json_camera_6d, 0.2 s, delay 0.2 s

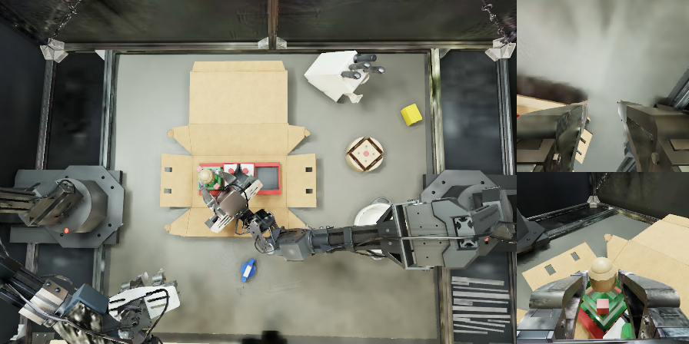R -118 15 787, -69 -63 35, 70 -71 8, 35. L -227 226 727, -4 -14 99, -97 26 0, 29. Camera 860, -3 -10 -99
{"right": {"position": [-0.118, 0.015, 0.787], "rotation": [-0.205, -0.298, -0.932, 0.697, -0.713, 0.075], "gripper": 0.035}, "left": {"position": [-0.227, 0.226, 0.727], "rotation": [0.254, 0.956, 0.145, -0.967, 0.256, 0.001], "gripper": 0.029}}

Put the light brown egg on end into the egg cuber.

{"right": {"position": [-0.117, 0.016, 0.800], "rotation": [-0.224, -0.294, -0.929, 0.696, -0.716, 0.059], "gripper": 0.020}, "left": {"position": [-0.227, 0.226, 0.727], "rotation": [0.254, 0.956, 0.145, -0.966, 0.257, 0.001], "gripper": 0.028}}
